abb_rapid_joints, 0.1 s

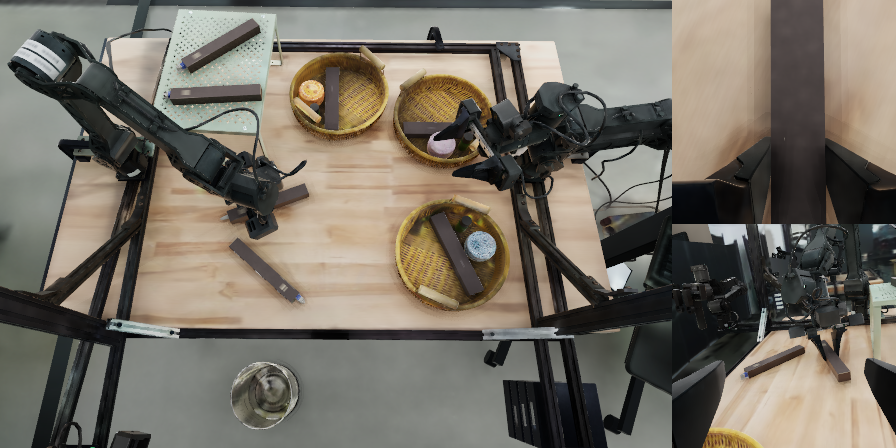R joints 6 7 2 5 -12 9, -62 -222 200, -31 95 1, 94 31 -16, 81. L joints -24 99 51 -27 -16 -43, -87 142 23, 16 -34 -93, -93 -37 -3, 27. Camera -438 -11 854, 34 0 -94, 0 -100 0
T_ROB_R: MoveAbsJ [6.3,7.0,1.8,5.0,-12.4,9.3], vmax, fine, tool0;
T_ROB_R: g_MoveTo 80.6;
T_ROB_L: MoveAbsJ [-23.7,99.4,50.5,-27.3,-16.1,-43.0], vmax, fine, tool0;
T_ROB_L: g_MoveTo 27.2;

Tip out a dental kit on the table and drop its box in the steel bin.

T_ROB_L: MoveAbsJ [-23.7,98.2,51.5,-29.2,-16.2,-43.1], vmax, fine, tool0;
T_ROB_L: g_MoveTo 22.2;
